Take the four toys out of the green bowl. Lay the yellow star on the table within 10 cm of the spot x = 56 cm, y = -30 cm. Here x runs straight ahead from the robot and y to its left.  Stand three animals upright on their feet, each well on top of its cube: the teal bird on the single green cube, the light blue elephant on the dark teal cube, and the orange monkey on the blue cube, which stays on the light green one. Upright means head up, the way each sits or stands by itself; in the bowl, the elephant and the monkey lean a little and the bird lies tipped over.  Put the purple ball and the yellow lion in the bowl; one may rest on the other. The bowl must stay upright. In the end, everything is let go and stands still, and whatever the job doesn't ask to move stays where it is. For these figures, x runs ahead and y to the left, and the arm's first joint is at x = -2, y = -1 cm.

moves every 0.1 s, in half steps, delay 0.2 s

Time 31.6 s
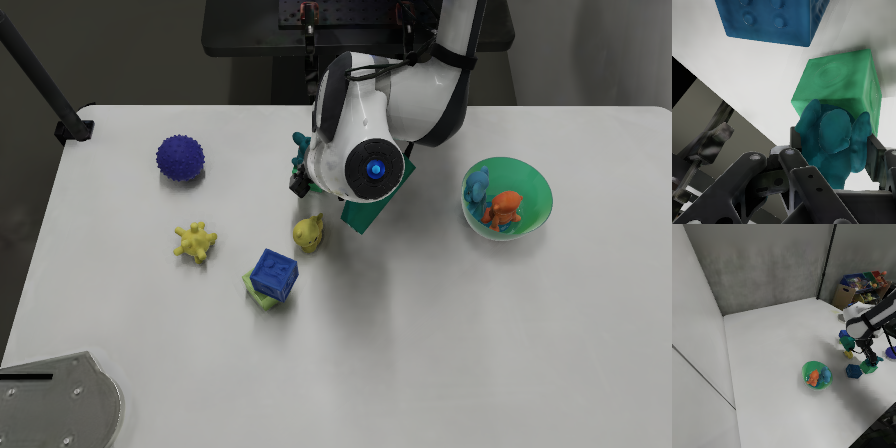C563 R489693381476578558436533430046e528549417

R500496500
R500496500
R500496500500500500534
R500496500500500500534
R500496500500500500534
R500494500500500500526
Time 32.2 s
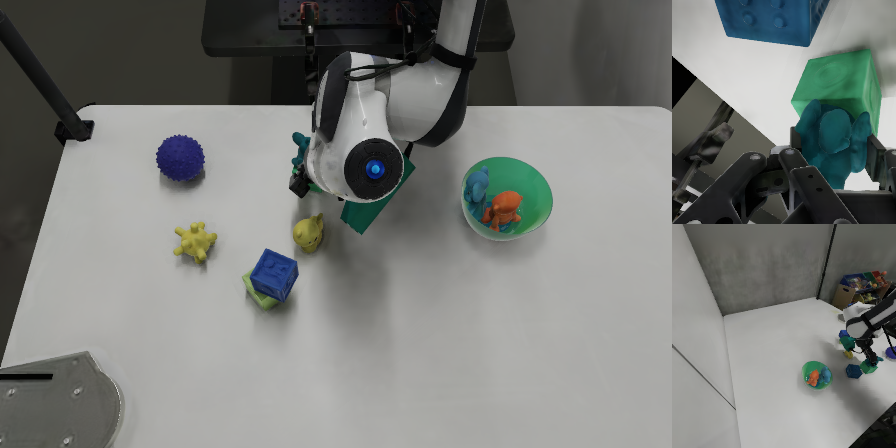C563 R489693381476578558437533430049e528549417

R501494502500500500518
R501494502500500500509
R503484494
R506474486
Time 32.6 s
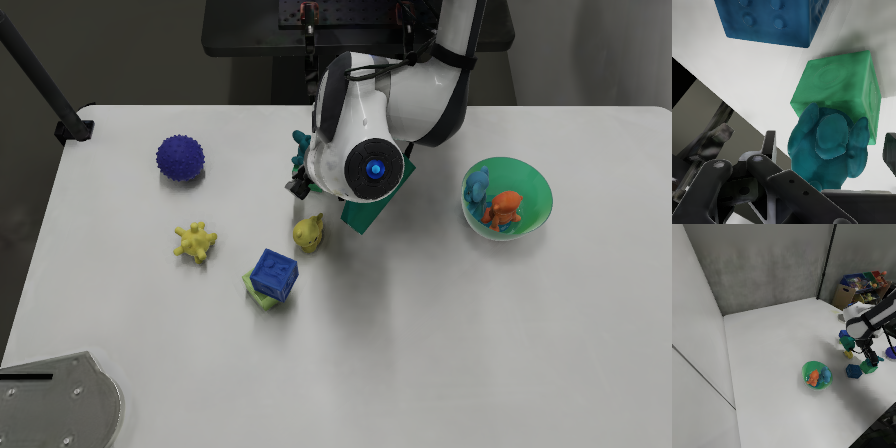C563 R489693381476578558437533430079e528549417

R513450469
R520428456
R541400449503488494500
R559384445503476485500
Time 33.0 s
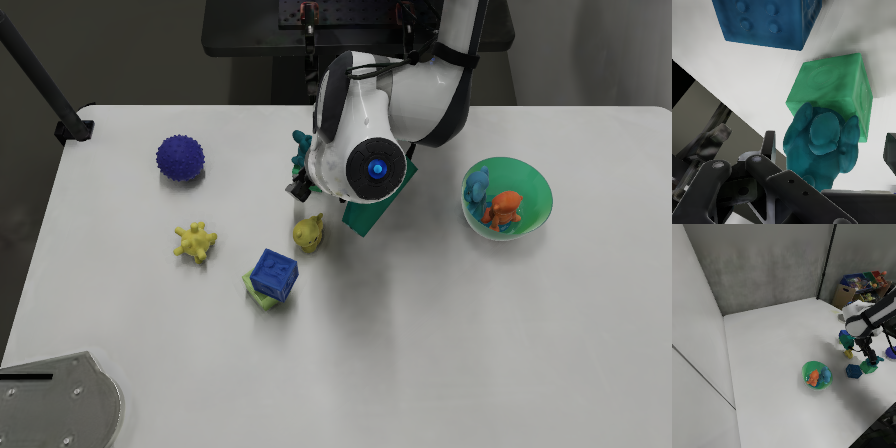C563 R490691378477579557437532429080e528548418

R588394457503456476500
R607410472504440469500
R612434489503430467500
R608452505504424469500
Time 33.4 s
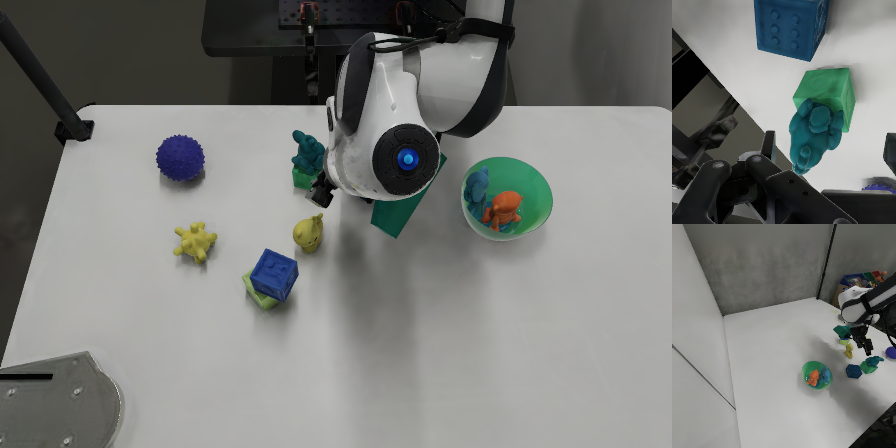C563 R500678368478582553449537422080e528542421

R597466513504422469500
R590474512502420470500
R586480510500418470500
R583482509500418473500
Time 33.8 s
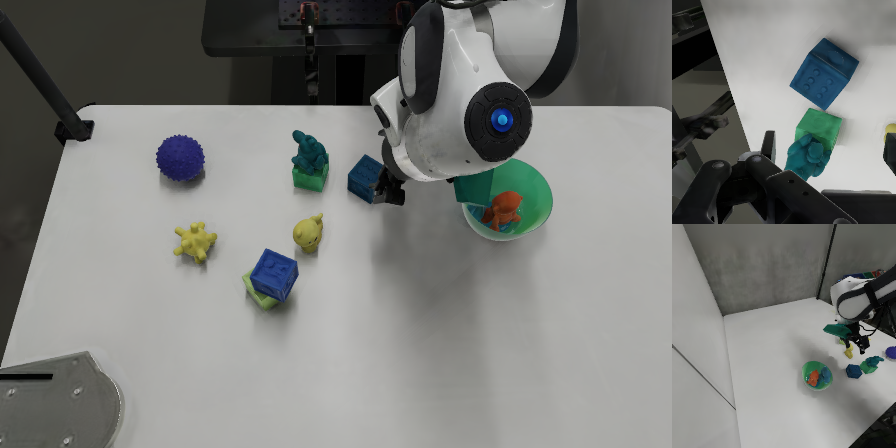C563 R517672364477586546482543412080e530536426

R586486510499418476500
R588488509498416479500
R592492509499416480500
R595494509500414482500
